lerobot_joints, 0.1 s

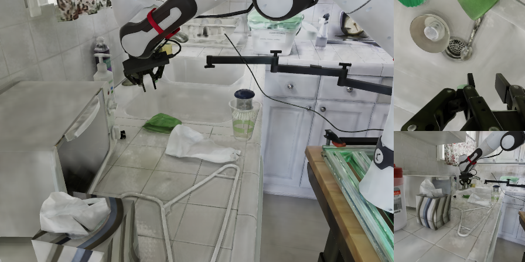R joints -10 52 -28 -74 0 128 45, 644 -441 285, -8 -37 -92, 94 27 -19, 34. Camera 453 636 673, 2 -89 -46, -100 -2 0
{"j1.pos": -9.5, "j2.pos": 51.5, "j3.pos": -27.9, "j4.pos": -73.9, "j5.pos": 0.0, "j6.pos": 127.7, "j7.pos": 45.0, "grip.pos": 38}

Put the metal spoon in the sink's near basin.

{"j1.pos": -9.5, "j2.pos": 51.6, "j3.pos": -27.9, "j4.pos": -73.6, "j5.pos": -0.7, "j6.pos": 127.6, "j7.pos": 46.1, "grip.pos": 38}
